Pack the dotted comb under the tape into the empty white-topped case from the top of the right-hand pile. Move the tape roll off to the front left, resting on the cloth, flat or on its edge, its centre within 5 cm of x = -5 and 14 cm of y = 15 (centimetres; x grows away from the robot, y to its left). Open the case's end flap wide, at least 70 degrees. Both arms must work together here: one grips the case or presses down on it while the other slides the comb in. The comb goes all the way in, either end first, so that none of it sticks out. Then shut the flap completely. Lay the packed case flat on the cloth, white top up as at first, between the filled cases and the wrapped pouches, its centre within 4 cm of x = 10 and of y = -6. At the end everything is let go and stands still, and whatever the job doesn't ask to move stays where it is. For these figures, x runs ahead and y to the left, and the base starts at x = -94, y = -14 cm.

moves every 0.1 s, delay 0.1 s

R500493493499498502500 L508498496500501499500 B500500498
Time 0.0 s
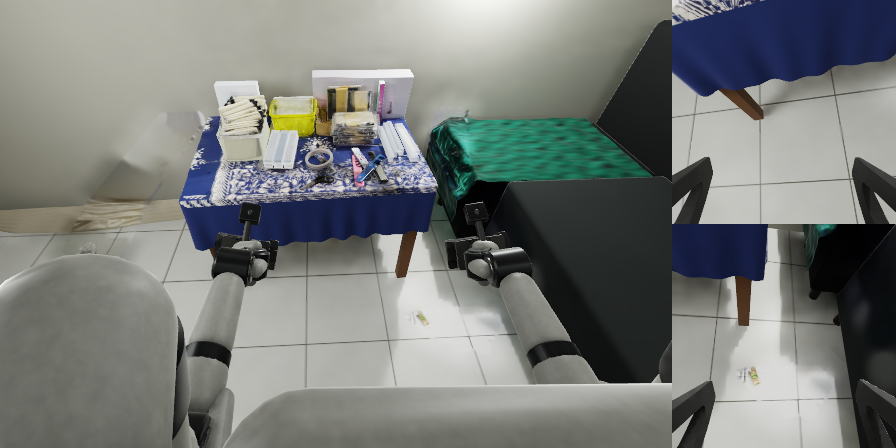C545 R583656385512566575598480502090e577603267 L448656384487566574598521499089e458603267

R500488486497497504500 L519497491499503498500
R502480480496495506500 L527496485498505498500
R503481473495494507500 L533499479497506497500
R502484474495494506500 L530501479497506497500
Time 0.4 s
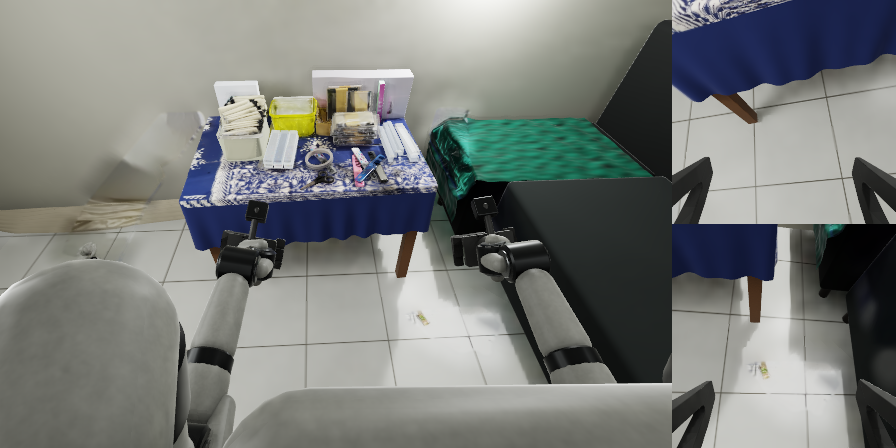C545 R584648380503569573599487508090e580603263 L456652381492566575598519494089e458604264

R501487476495495505500 L529500479497506497500
R500486477495495506500 L532498479496506497500e507506484
R500483477496495506500 L536497478496506496500e509507484
R501488482497496504500 L537497478497506496500
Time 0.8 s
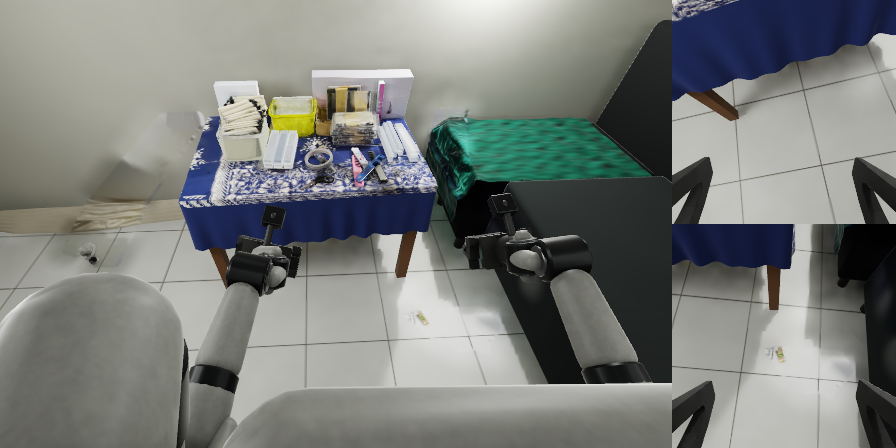C545 R585640371493572569599496515090e586603256 L467651374499569573598517486089e459606258

R498494486497496503500 L538496479497507496500
R498496488497497503500 L534496479497506496500
R499498492 L533497479497506497500
R499500497 L534498478497507497500
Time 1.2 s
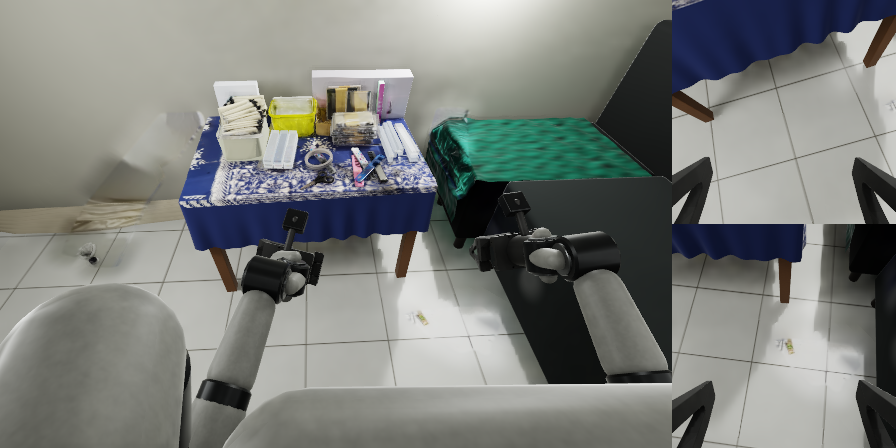C545 R585637368489574567598499518090e589602254 L481647368508570571597511477089e461607254

R498502497 L534497478497507497500
R498502497 L532496478497506497500e506503490
R498502497 L534496478497506497500e508503490
R498502498 L532497479497506497500
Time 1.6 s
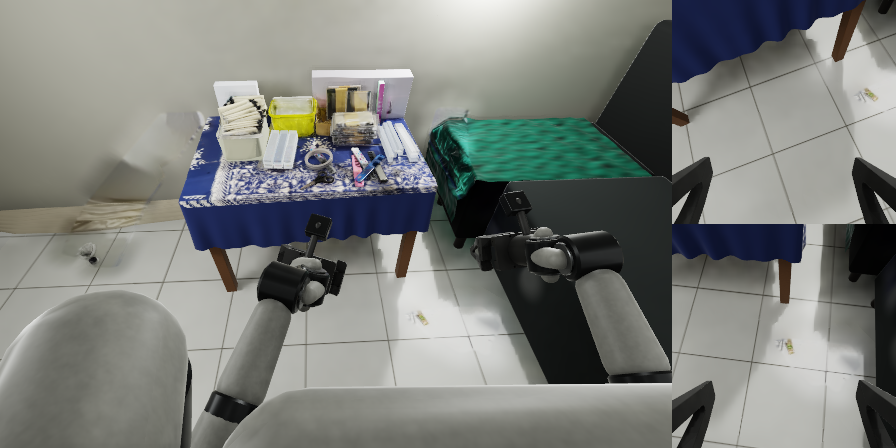C545 R585637367488574566598499518090e589602254 L494646360516572568595508469089e461608251

R499502498 L523497486497504497500
L517497489498503498500
L518497489498503498500
L520497488498503498500
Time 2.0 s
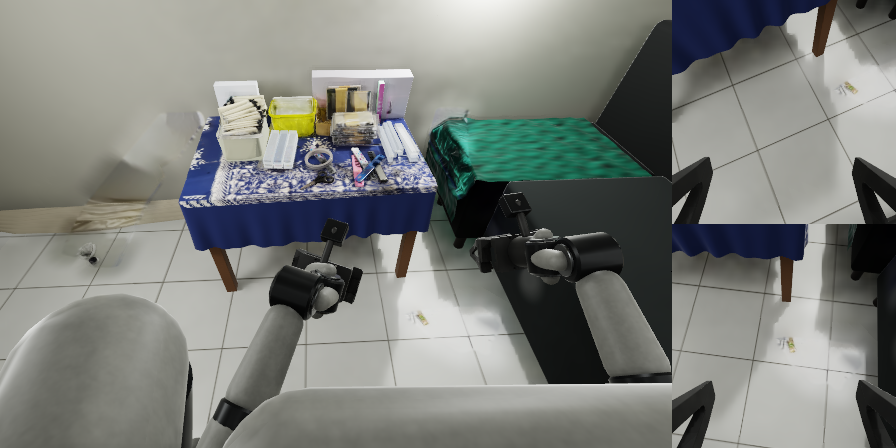C545 R585638367488574566598500518090e589602253 L502644356522572565593505463089e463608249

L515498490498502498500
L513497492499502498500
L510498493
L507499494
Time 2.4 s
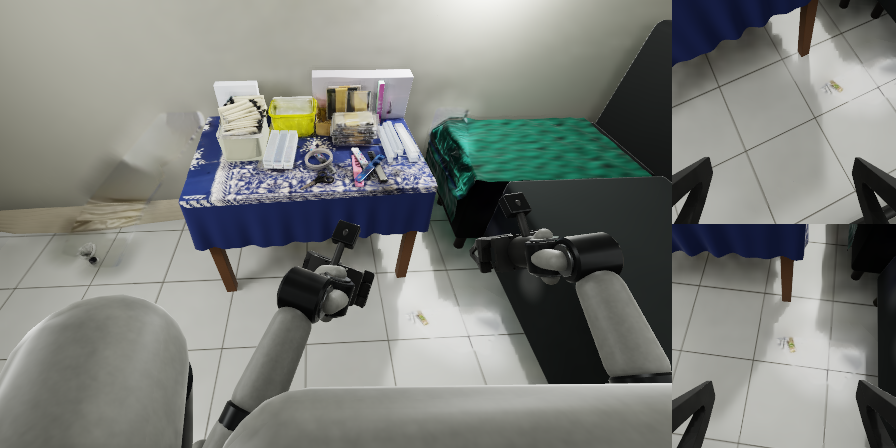C545 R585638367488574566598500518090e589602253 L506643354526572564592503460089e463608249

L507500495499501499500
L508498495
L510498494499502499500
L509498494
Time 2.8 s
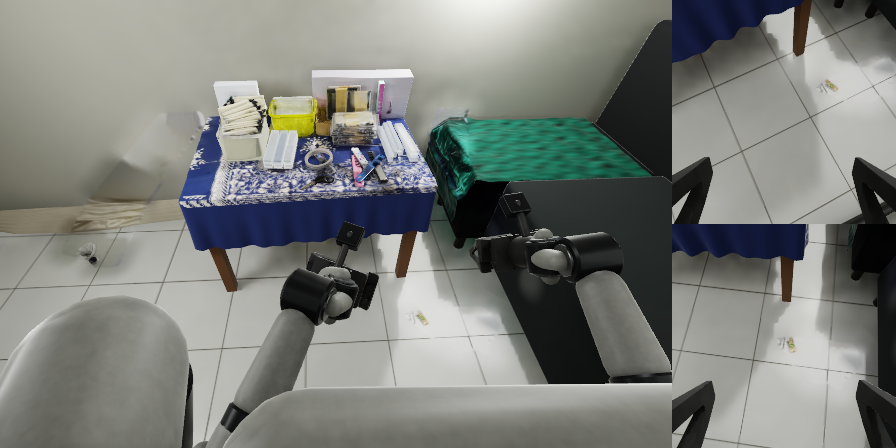C545 R585638367488574566598500519090e589602253 L509643353527573563591502459089e464608248

L506499495e506501497
L503499497
L504500497
L504500496
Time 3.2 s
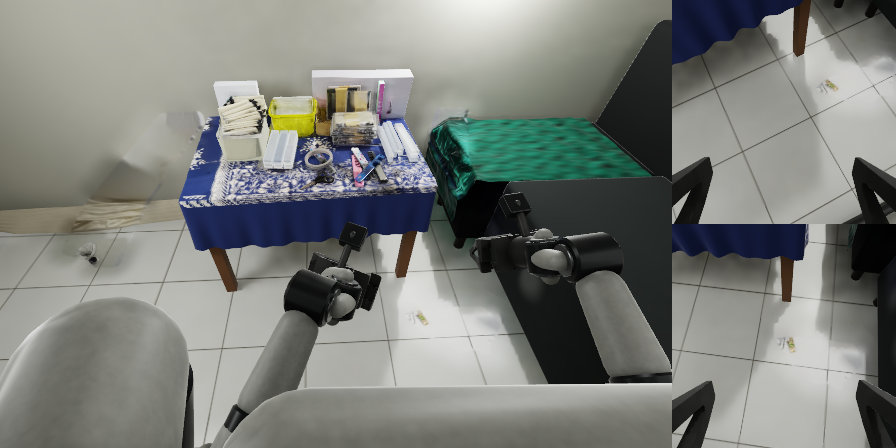C545 R585638367488574566598500519090e589602253 L509643353526573564591503459089e464609248

L504500497
L504500497
L503500498
L501500499
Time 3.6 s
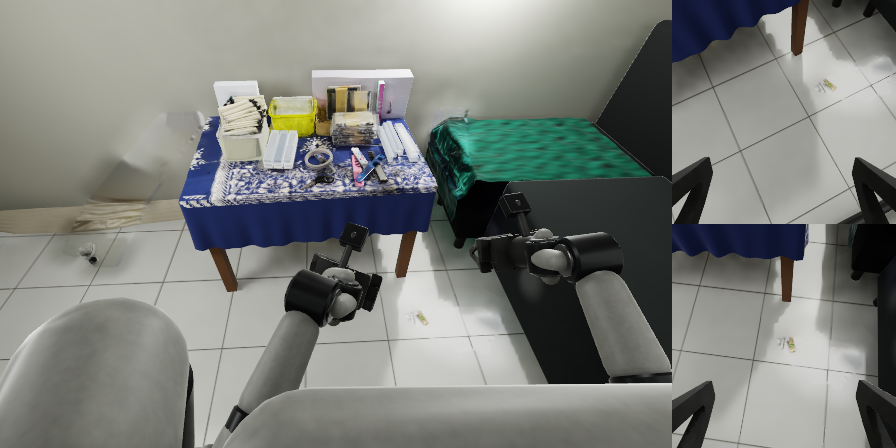C545 R585638367488574566598500519090e589602253 L509643352527573563591502459089e465609248

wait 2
B505501500
B510501500
B515502500
B518503500
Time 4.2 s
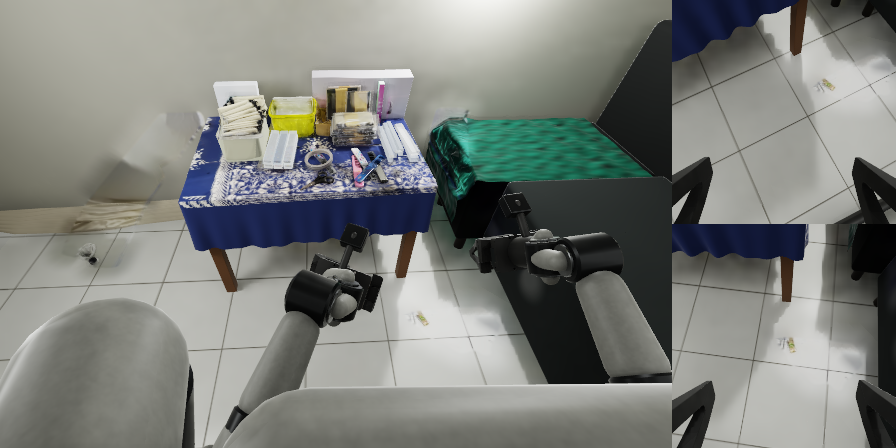C546 R581637363487574566598500519090e586600249 L506641347526573563592502460089e462607243

B519503500
B519504500
B519504500
B519504500
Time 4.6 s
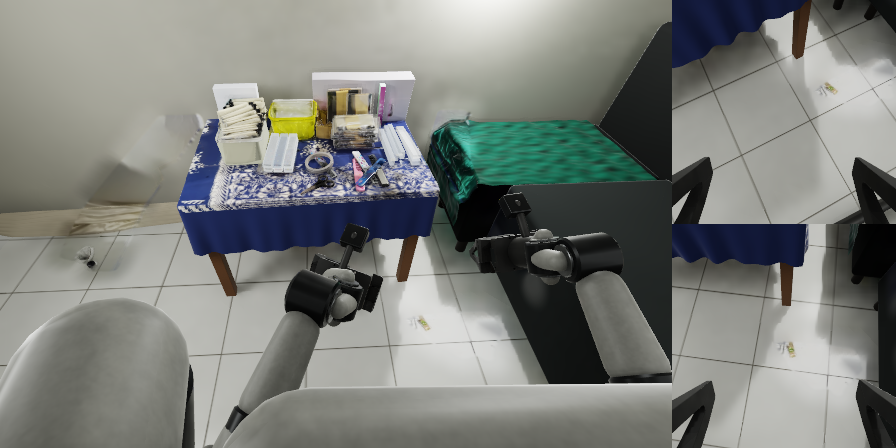C545 R585634369487574566598500520090e591598255 L510639353526573563592502460089e467605248

B519504500
B519504500
B519503500
B519503500
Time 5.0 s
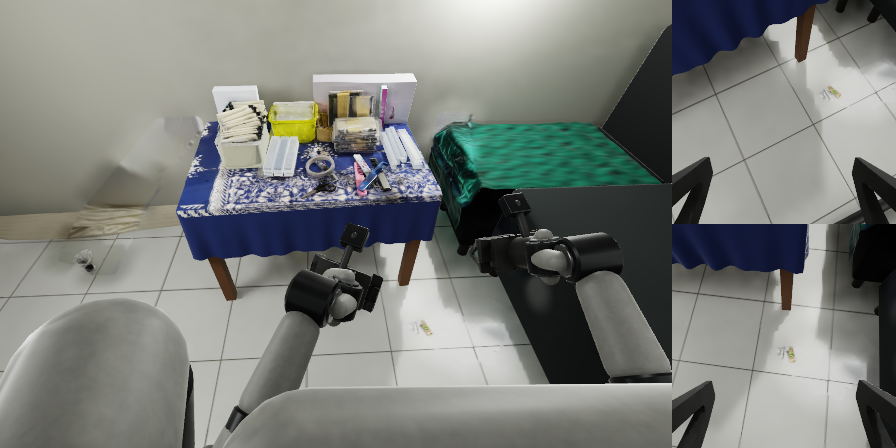C545 R581636364487574566598500519090e586600251 L506641349526573563591502459089e462607244

B519503500
B519504500
B519504500
B519504500
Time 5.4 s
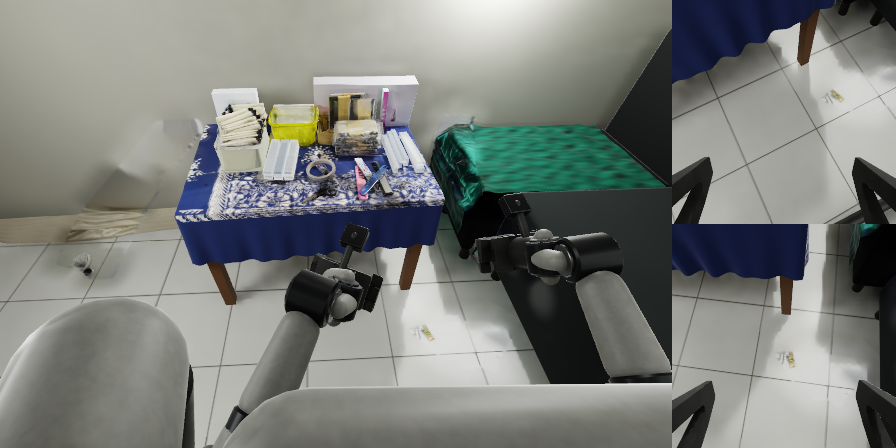C546 R580643366488574566598500518090e584607252 L505648351527573563591502459089e460614247

B519504500
B519504500
B519504500
B519504500
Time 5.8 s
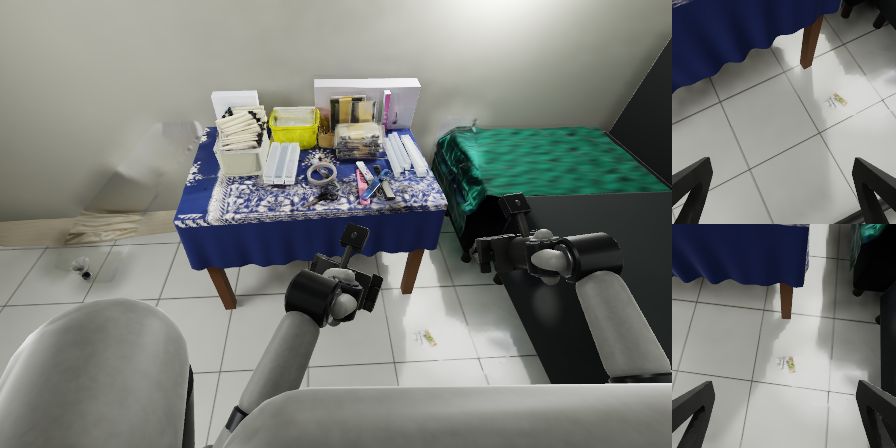C546 R583637366488574566598500518090e587601253 L508642352527573563591502459089e463608248

B519503500
B519503500
B519503500
B519504500
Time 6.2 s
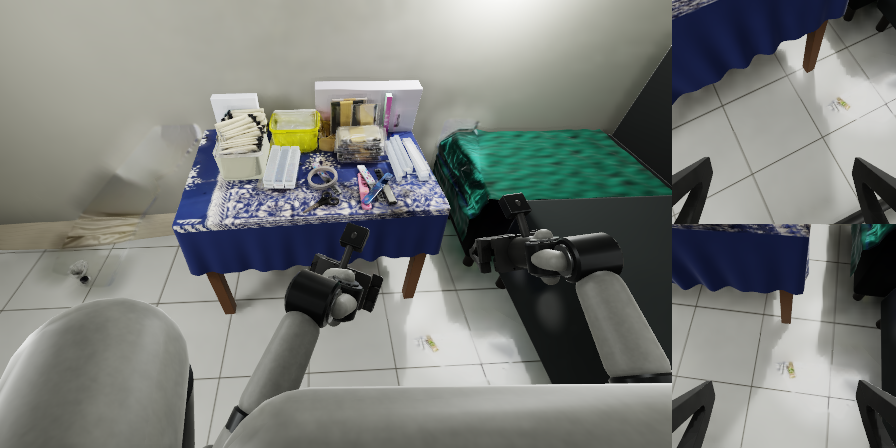C546 R584637364488574566598500519090e589601250 L509642349527573563591502459089e464608244

B519504500
B519504500
B519504500
B519504500
